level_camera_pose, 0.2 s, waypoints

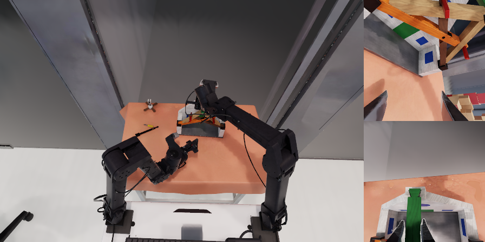R 101 770 628, -4 70 72, 99 13 -6, 15. L 51 889 483, 55 30 78, 55 -83 -7, 59. Camera 991, 0 82 57, 100 0 0
R525693407496570572599513494015 L513722371555530578555417493059

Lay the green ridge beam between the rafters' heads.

R525693407505570571600500493000 L513722371556531577556417493060
